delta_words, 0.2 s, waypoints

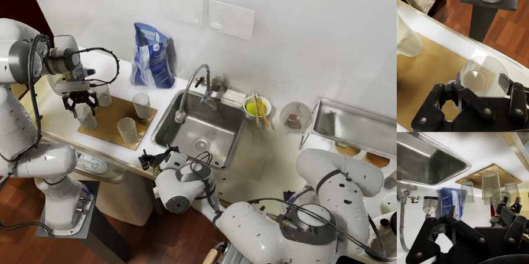R -160 1058 591, -31 47 83, -94 -2 -34, 89. L -496 1128 794, 8 86 -50, -99 1 -14, 75. Camera 1222, 0 85 53, 100 0 0

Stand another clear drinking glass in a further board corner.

R right 10 near 6 tipnear 1 tipright 2 L close 40
